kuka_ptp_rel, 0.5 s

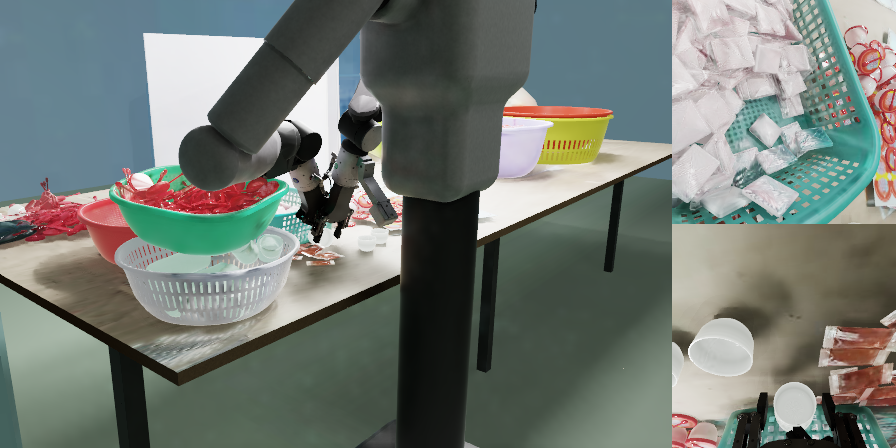R joints 83 17 -133 -115 -35 35 62, 307 -65 31, 42 -6 -91, 14 99 0, 51. L joints -28 30 68 -105 -103 28 44, 328 -66 51, 23 -56 -80, -28 -82 50, 0. Camera -521 867 384, 63 -73 -26, -76 -65 0

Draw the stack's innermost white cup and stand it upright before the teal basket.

R: PTP_REL {A1 -0.01, A2 0.34, A3 0.00, A4 0.04, A5 -0.17, A6 -0.33, A7 -0.54}
R: GRIP(42.3)
L: PTP_REL {A1 -0.04, A2 -0.02, A3 -0.04, A4 -0.05, A5 -0.01, A6 -0.04, A7 0.05}
